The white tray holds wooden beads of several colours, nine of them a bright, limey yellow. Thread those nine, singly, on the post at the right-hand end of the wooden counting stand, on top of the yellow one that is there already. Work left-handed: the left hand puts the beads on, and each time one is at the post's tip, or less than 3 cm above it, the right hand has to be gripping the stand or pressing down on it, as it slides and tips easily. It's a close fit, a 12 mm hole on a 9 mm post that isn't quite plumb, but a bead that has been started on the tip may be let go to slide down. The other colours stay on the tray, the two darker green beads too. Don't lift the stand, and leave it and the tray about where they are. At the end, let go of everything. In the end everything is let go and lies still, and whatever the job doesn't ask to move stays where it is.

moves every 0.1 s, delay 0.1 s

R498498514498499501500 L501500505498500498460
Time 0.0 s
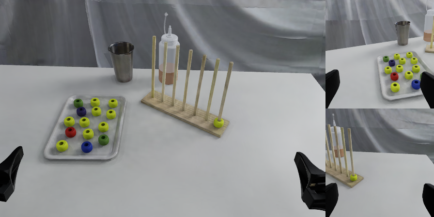C541 R566574309498520598600498502100 L422579316507514599598515491100

R496496527496499502500 L502500510497500496460
R494495538496498502500 L503500514496499495460
R494493544498498501500 L503497514497499494473
R493492546499498501500 L503497514498499494485
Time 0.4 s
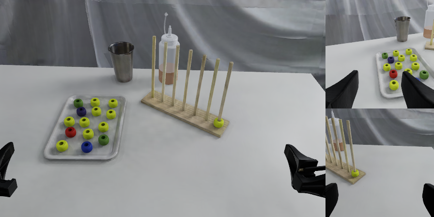C541 R564577317497529596600500503100 L423581318507519598599513490047

R495491533 L502495510499499495500
R495496533500499500500 L503494512499499495500
R494503536498499499500 L504496514498499494500
R492508542497498499500 L504496517497499493500
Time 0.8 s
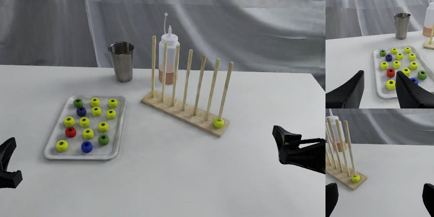C541 R563578328495533594600502505100 L423582321508523597599508490038

R494502531 L504494513499499494500
R494503529500493499500 L505498518497500495500
R494503520500492499500 L505498514498500496500
R491507526499486500500 L506500519497500496500
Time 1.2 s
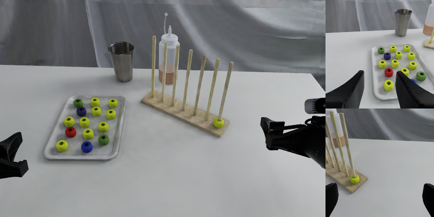C541 R561582338491539592600501510100 L424584326508529595599503491038

R489515530497481499500 L508504525495501497500
R487517535497477500500 L509507530493501497500
R484522534496475500500 L510511531493501498500
R484523532497475499500 L510514530493502499500
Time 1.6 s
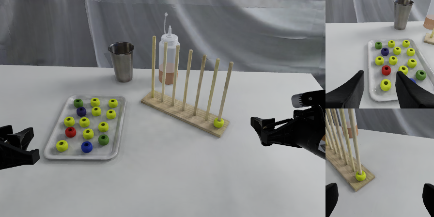C541 R558590348472545585595501530100 L426588334509538592600500490038

R485525530497476499500 L510517529493502500500
R485527528496476498500 L510519528493502500500
R485528526496476498500 L510521527492503501500
R485529524496476498500 L510522525492502500500
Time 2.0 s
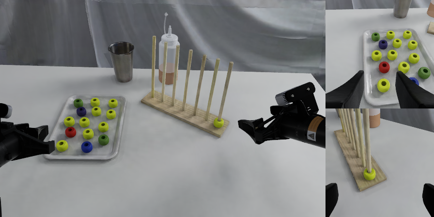C541 R554598357455550574586501552100 L428595341510547588599500489038

R489519515498483499500 L508514518495502500500
R490517512498485499500 L507513514497501500500
R490516511498486499500 L506514512497501500500
R490517512498486499500 L506516512496501500500
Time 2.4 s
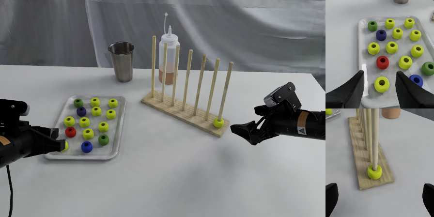C541 R551606363443554562574501568100 L430602345511556582599500487038

R492512508498490500500 L504510510
R492510505498491500500 L504508509498501500500
R490508504499491500500 L504507508
R490507505499491500500 L504507508499501500500
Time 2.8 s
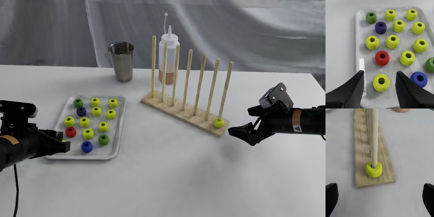C541 R550612366437557553565502576100 L431608347510560579599500487038

R490507504499492501500 L504506507499501500500
R491506503499493501500 L504505507
R491506503499493501500 L505505507499501500500
R491506503499493500500 L505505506
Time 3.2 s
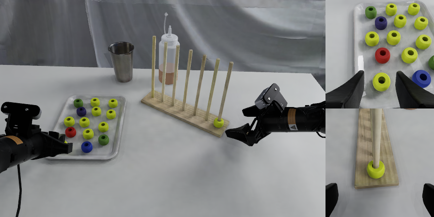C541 R548614367434557549561502579100 L431610348510562578599500487038

R492504502500494500500 L504504506499501500500
R493502501500496501500 L503502505
R495500500500497501500 L502500505
R496499500 L502500504
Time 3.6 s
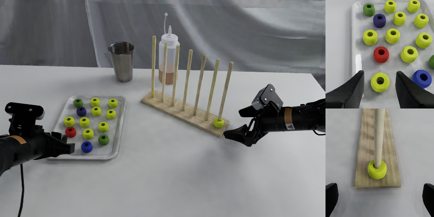C541 R547616368433558546557502582100 L432611349510563577599500486038

R496499500 L502500503
R496499500 L502500503
R496499500 L502500503
R498499500 L502500503
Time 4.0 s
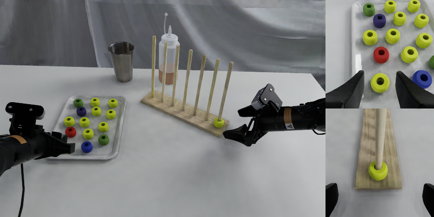C541 R546615368432558545556502583100 L432612349510563577599500486038

L502499502
L501499501
hold
hold
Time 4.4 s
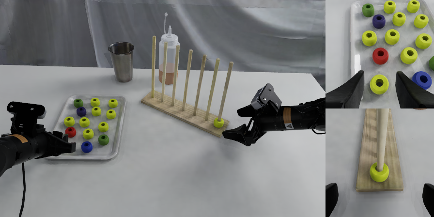C541 R546615368431558544555502583100 L432612349511563577599500486038

hold
R497501502 L500504503
R493502504 L500509504
R490503506 L500513505
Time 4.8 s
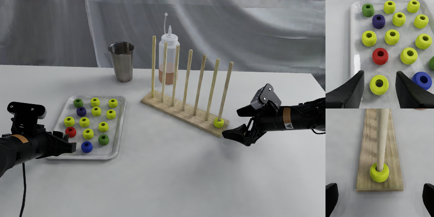C541 R545616368431558544555502583100 L432612350511563577599500486038

R489504508 L500514505
R491508509500501500500 L500512504
R494511509 L500509502
R496513508 L500506501
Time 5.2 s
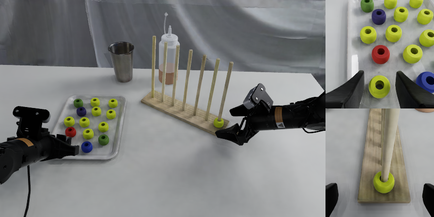C541 R540617370429557542554504584100 L432617351511563577599500486038

R498512507500501498500 L500506500
R498510506 L499505499
R499509506 L499505499
R500506505 L499504498
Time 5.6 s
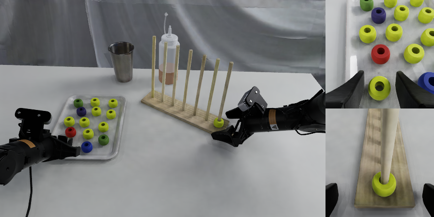C541 R539620371429557542553505584100 L432618352511563577599500486038

R502506504 L499506498
R503507504 L499508498
R503507503 L499508497
R503505503 L499505497
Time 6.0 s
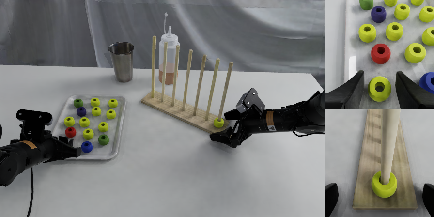C541 R538622371429557541553505584100 L432620352511562577599500486038

R503503503 L499503496
R503502503 L499503496
R503502503 L499503496
R503502503 L499503496
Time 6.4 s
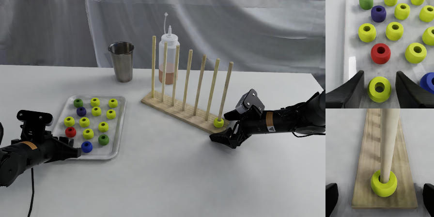C541 R539623371429557542554504584100 L432620352511562578599500486038

R502501502 L499503496
R502501501 L499502498
hold
hold
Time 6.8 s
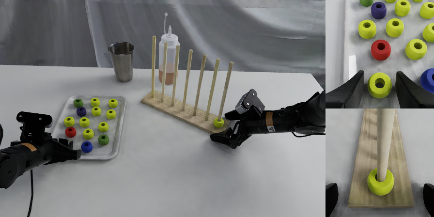C541 R539623372431558543554503584100 L432621351511563577599500486038

hold
R500500500500500501463 L500500500500500500473
R500500500500500501463 L500500500500500500473
R500500500500500500477 L500500500500500500484
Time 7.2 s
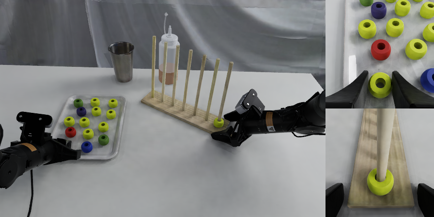C541 R539623372431558543554503584071 L432621351511563577599500486028

R500499500500500500493 L500500500500500500485
R500499500500500500492 L500500500500500500485
R500499500500500500492
L500485500
R500500500 L500470500
L500464500
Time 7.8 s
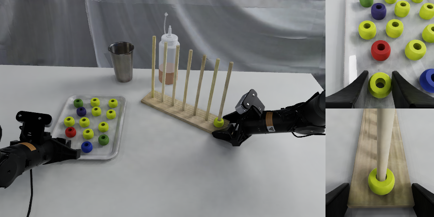C541 R539623372431558543554503584071 L432617351511563577599500486028

L515472503500504500490
L529482505500508500490
L540488507501511499490
L529490506501508499490
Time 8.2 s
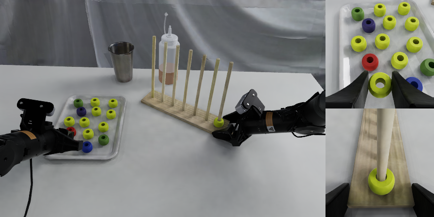C541 R539623372431558543554503584071 L440611352517563576598500478028

L530490507501508499490
L535492507500509500490
L543492508500511500490
L531494505500508500490
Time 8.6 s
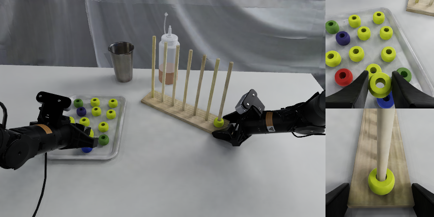C541 R539623372431558543554503584071 L451608354526561575595500468028

L529492505500507500490
L532489506499507500490
L540485507500509500490
L540480507500509500490
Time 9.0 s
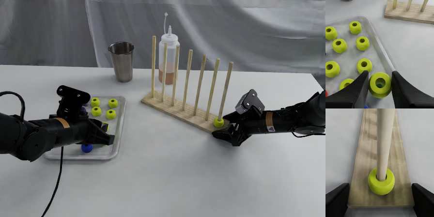C541 R539623372431558543554503584071 L462605355533561572591500459028

L539478506500508500490
L538477506499508500490
L526484503499505500490
L526484503499504500490
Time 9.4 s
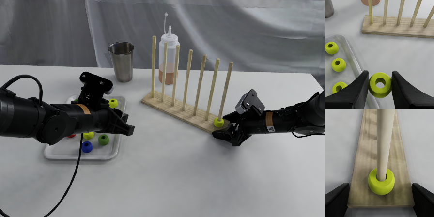C541 R539623372431558543554503584071 L474598357539560569587500451028

L530482504499505500490
L536477505500507500490
L526482504500505500490
L526482503500505500490
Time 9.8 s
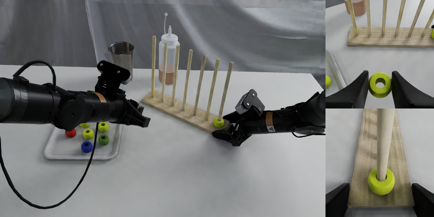C541 R539623372431558543554503584071 L484593359544560567584500445028

L530481503499505500490
L536477504499506500490
L526482503500504500490
L526482503500504500490
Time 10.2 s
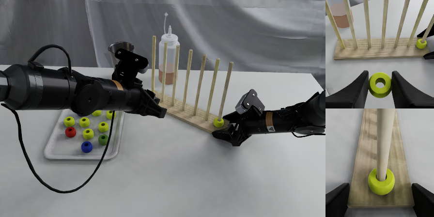C541 R539623372431558543554503584071 L494587360548559564580500441028

L529480504500504500490
L536476504500505500490
L526481503500504500490
L526481503500504500490
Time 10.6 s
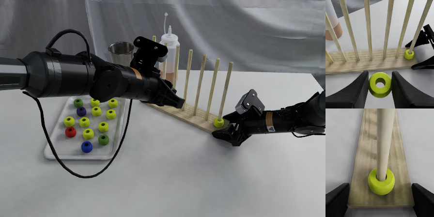C541 R539623372431558543554503584071 L504582362552559562577500437028

L529480503500504501490
L535476504500504500490
L526481501500503500490
L525480502500503500490
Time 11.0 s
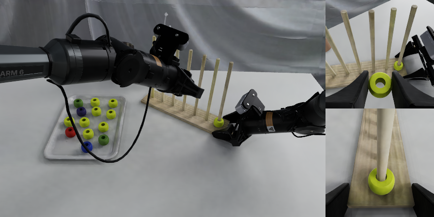C541 R539623372431558543554503584071 L514576363554558560574500433028

L528479504500503500490
L532476505500504500490
L524480503500503500490
L520483501
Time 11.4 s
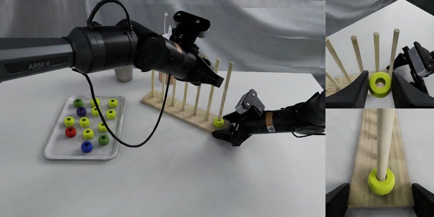C541 R539623372431558543554503584071 L522571365556558559572500431028

L518485501499502500490
L517486502
L514487502
L512488501500501500490
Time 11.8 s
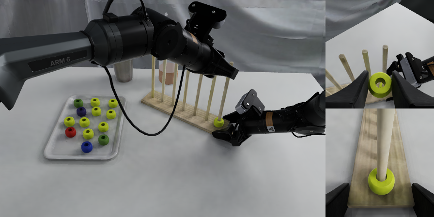C541 R539623372431558543554503584071 L529568366557558558571500429028

L509489500
L508490500
L507490500500501500490
L507490500
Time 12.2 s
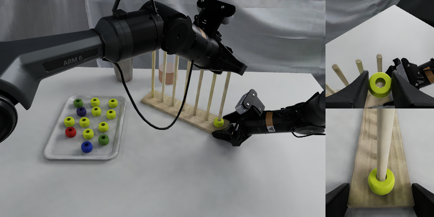C541 R539623372431558543554503584071 L532566367558558557570500429028

L506490500
L504491499
L502493498
L500494498
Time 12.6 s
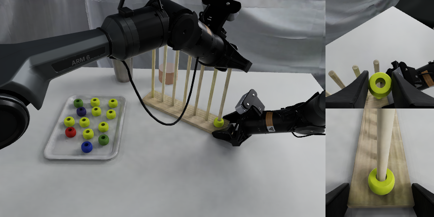C541 R539623372431558543554503584071 L534565367558558557570500428028

L500494499
L500494499
L500494498
L500495498
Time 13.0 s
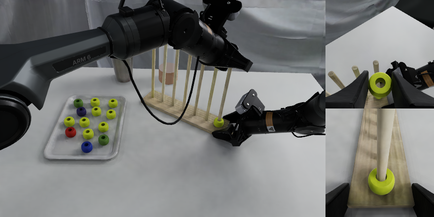C541 R539623372431558543554503584071 L534565367558559556570500428028

L500496499
L499496500
L499497500
hold
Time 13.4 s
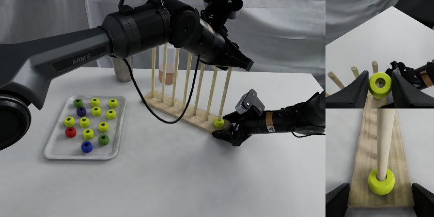C541 R539623372431558543554503584071 L534564367558559556570500428028

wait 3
L504500507501500499490
L508501513501499498490
L510502516
L507506512501499499490
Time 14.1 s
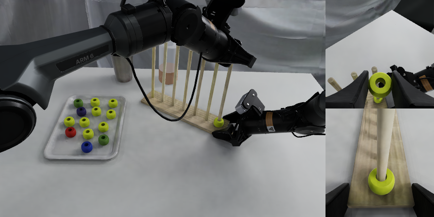C541 R539623372431558543554503584071 L536563369559557557570500428028

L505509511
L504508511
L504506512
L503506512
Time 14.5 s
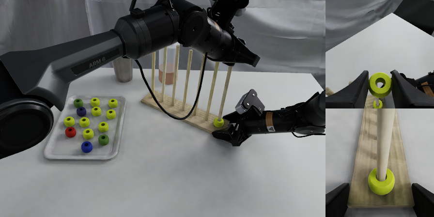C541 R539623372431558543554503584071 L539564371560555558570500428028

L503507512
L503507512
L502508510
L500507507
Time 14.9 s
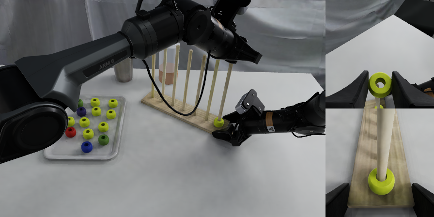C541 R539623372431558543554503584071 L540564374559555559570500429028

L499506505
L499505504
L499505504
L499505503
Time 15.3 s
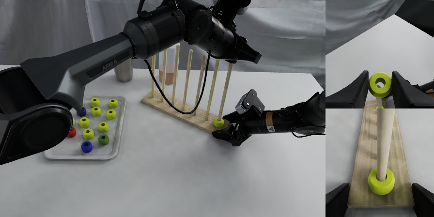C541 R539623372431558543554503584071 L540565375559556559570500429028

L500504501
hold
hold
hold
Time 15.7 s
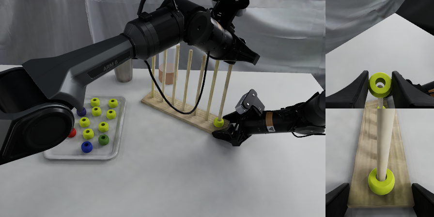C541 R539623372431558543554503584071 L540566376559556558570500429028

L500502500
L500505500
L501508500
L501510501
L501508501
L501507501
